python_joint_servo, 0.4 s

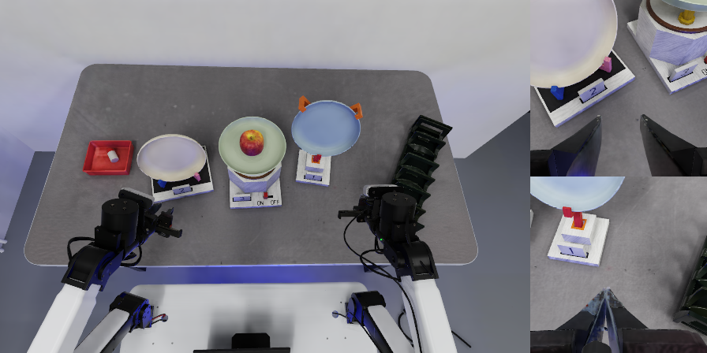R joints 6 47 52 -46 2 2, 265 -285 211, 73 3 -69, 2 -100 -2, 0. L joints -18 46 50 -47 2 2, 241 213 209, 66 -25 -71, -35 -94 1, 30. Camera -1 -6 942, 41 -4 -91, -2 -100 3
right.servo_j([0.101, 0.826, 0.900, -0.796, 0.034, 0.043])
right.gripper.move(0.000)
left.servo_j([-0.312, 0.804, 0.867, -0.815, 0.034, 0.028])
left.gripper.move(0.030)

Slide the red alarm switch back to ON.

right.servo_j([0.066, 0.815, 0.909, -0.839, 0.051, 0.027])
left.gripper.move(0.031)
